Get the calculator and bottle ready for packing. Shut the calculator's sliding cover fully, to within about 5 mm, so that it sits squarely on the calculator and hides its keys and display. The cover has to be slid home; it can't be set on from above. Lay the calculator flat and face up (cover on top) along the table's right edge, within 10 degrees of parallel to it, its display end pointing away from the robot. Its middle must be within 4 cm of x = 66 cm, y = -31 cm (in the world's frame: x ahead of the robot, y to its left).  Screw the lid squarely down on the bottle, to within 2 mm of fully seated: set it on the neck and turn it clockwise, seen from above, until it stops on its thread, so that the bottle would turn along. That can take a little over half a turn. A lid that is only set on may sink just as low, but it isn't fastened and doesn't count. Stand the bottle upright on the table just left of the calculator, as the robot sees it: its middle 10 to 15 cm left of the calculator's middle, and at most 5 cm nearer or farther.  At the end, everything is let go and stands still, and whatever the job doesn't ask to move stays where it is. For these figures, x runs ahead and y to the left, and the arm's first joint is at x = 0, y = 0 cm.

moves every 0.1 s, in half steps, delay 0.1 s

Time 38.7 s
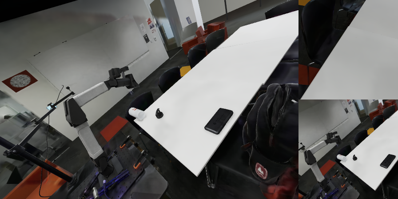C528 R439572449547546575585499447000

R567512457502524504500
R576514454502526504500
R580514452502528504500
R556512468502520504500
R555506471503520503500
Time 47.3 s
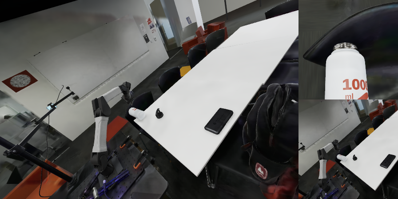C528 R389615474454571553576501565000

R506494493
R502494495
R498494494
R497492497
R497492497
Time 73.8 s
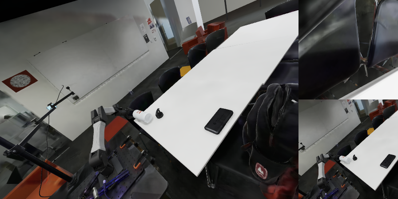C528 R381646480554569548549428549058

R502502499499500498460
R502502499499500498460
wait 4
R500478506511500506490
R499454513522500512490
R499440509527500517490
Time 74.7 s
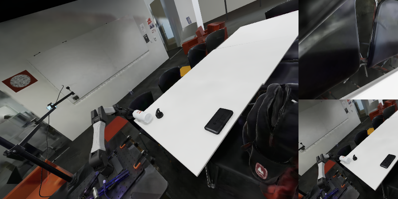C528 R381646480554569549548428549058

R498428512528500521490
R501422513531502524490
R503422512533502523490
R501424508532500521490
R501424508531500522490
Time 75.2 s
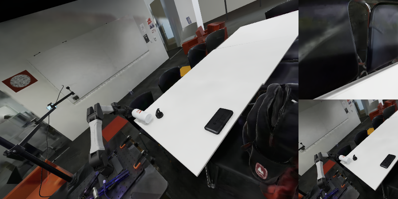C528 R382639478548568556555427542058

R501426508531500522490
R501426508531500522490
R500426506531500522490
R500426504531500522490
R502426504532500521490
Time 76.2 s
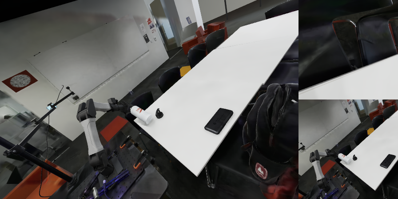C528 R387624473537562570569432524058

R501426502534498525490
R503426501534498525490
R503426501536498524490
R503428501537498526490
R499440503531496522490
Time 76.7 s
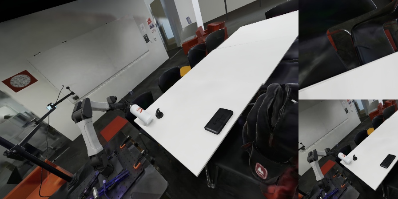C528 R390618469532557575576436516058

R495450504527496519490
R493460505521496515490
R493466505519496514490
R495470504517496515490
R493472503517496515490
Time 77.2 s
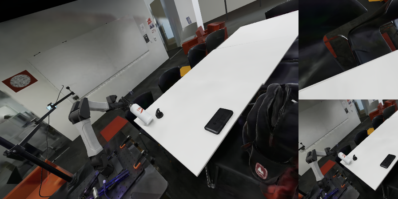C528 R393614467530553579580440509058

R492474506516496513490
R489476509513496512490
R487478510513496510490
R487480510513496510490
R487480510513496510490
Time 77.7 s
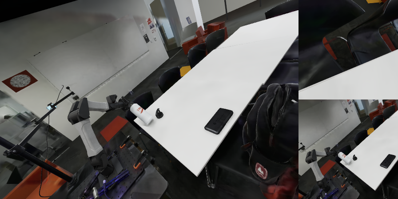C528 R394613466530552580581442508058

R489480511510496509490
R487482512510496509490
R487486512507496506490
R489490509506496504490
R490492506
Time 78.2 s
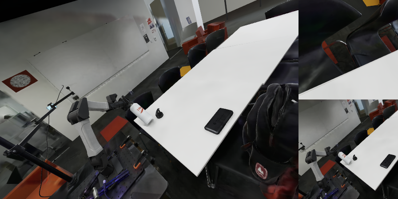C528 R394611466528549582583444505058

R493496503
R496498500
hold
hold
hold
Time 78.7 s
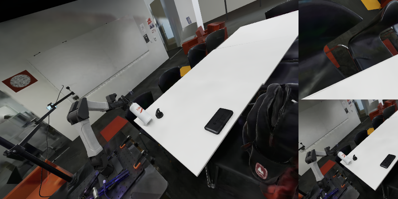C528 R393610467526548583584446505058

hold
R504500498
R504500498
R504500498
hold
R505484496509500505490
R508466494517498510490
R514458488524500516490
R521452489527502519490
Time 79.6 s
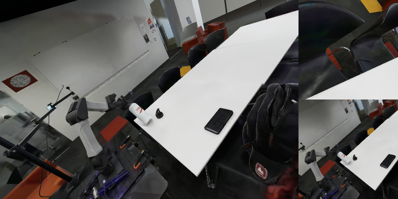C528 R392610467524548584584447506058

R530454490529504518490
R535456490529504518490
R532456489530504520490
R532456489532502519490
R530458490532502521490
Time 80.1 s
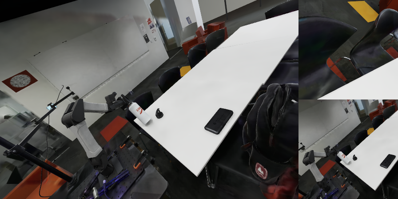C528 R396605462521539590591458498058

R529458490532502521490
R529462490532502521490
R526464489533500523490
R528466489533500523490
R527468487534500525490
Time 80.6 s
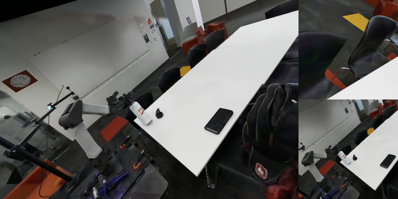C528 R402601457520529594595470489058

R525484488532500526490
R525500488528498527490
R515502494522498521490
R514502492522498521490
R516504491522498521490
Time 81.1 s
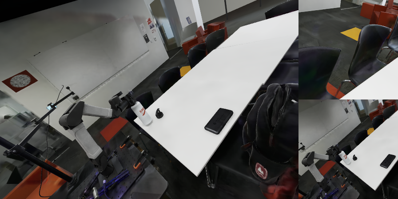C528 R408600453520517597597484483058

R513504495518498518490
R513506495515498515490
R516508496512500513490
R517508493511500511490
R519510494511500511490
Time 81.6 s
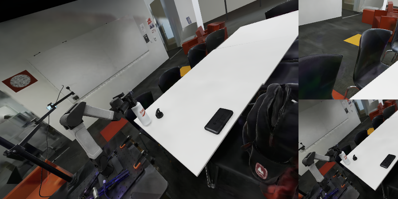C528 R409599450518512598598493482058

R519510494510502509490
R520512492508502510490
R516512496507502508490
R514510498505502507490
R512510502504502505490
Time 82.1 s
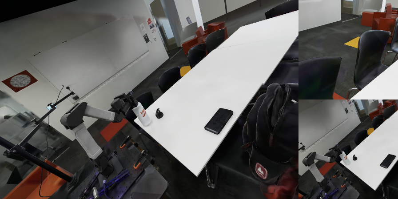C528 R411600448519509598598498481058

R510510503
R510510503
R510510503
R510510503
R507510501
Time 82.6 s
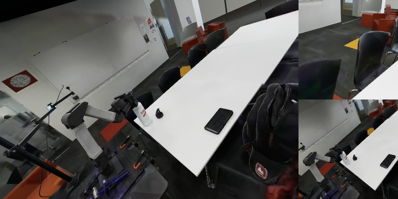C528 R412600449519507598598499481058

R504510500
R502510499
R502510499
R502510499
R502510499
R501508497
R501508497
R501508497
R501508497
R501508497
R501508497
R499508498
R499508498
R499508498
R499508498
R499508498
R499508498
R499508498
R499482498
R498456496500498500490
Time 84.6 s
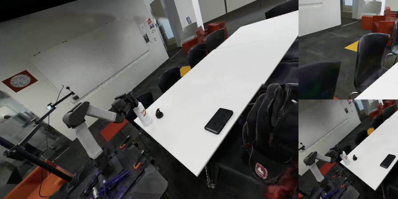C528 R412600449519506598598500481058

R497442493499500503490
R495428493
R497406497504500498490
R497384503509498496490
R499362507515498494490
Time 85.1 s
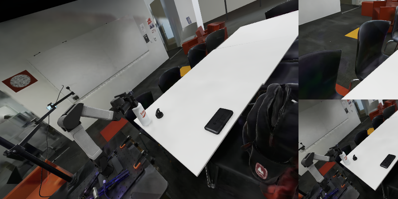C528 R411600446519517597598503480058

R500340511521498489490
R502342516527498487490
R504348520534498484490
R506328521538498482490
R506338521538498482490
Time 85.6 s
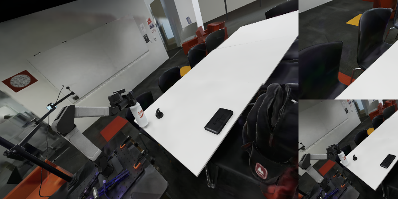C528 R410596444518526595598506480058

R506342521540498481490
R506346521541498479490
R506354519541498479490
R504356520541498479490
R505354522542498481490
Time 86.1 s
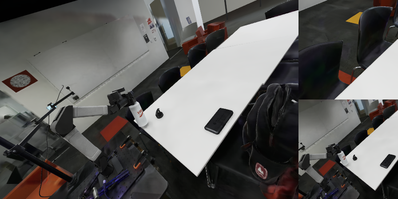C528 R410594444518528594598506480058

R509328522544498480490
R508348520538498482490
R528370504533502485490
R549406487521508489490
R571448473514514492490
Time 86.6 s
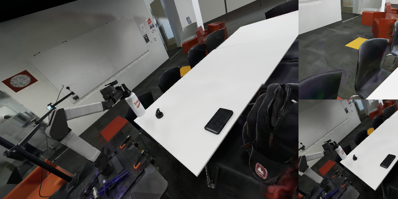C528 R413571446519510598598502481058

R583466466512518493490
R565474473512514493490
R558488478508512494490
R557500481507510495490
R552508485505508496490
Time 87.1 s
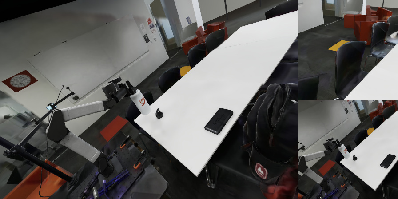C528 R428569439531509594595502468058

R562510481505510496490
R576512473505514496490
R565512480505512496490
R569510478506514493490
R572504479506514493490
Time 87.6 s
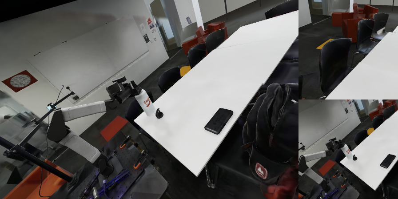C528 R440571431540511591591503460058

R561500486508510493490
R567498483507510491490
R578494479509514490490
R569488485510512487490
R575488482510512487490
